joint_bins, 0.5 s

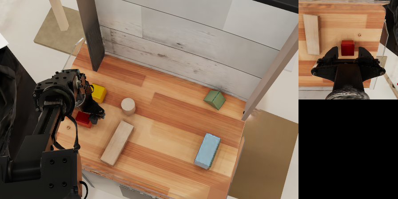R joints 26 14 31 1 43 23, 265 118 44, 4 1 -100, -1 100 1, 46. Camera 69 -92 782, 34 12 -93, 34 -94 0

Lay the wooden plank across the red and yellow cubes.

95 99 155 130 131 104 255
